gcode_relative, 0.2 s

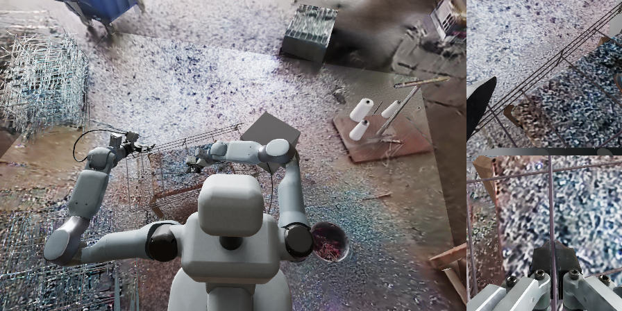R 473 268 319, -2 67 -74, 99 10 6, 4. L 541 451 522, 74 -31 -60, -38 -92 0, 101. Camera -199 -10 1586, 53 1 -85, 3 -100 0

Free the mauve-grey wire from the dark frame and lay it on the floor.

T1 G91 G1 X4.4 Y-13.6 Z33.0 A-1.4 B1.7 C-1.4 S0.0
